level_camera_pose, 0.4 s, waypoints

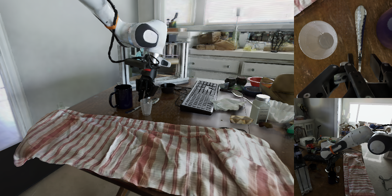R -26 308 720, -23 95 -19, -64 0 76, 31. Camera 343, -1 38 92, 100 2 0
R493577430477595481436500576031

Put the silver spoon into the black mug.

R495582432479596482437500578031
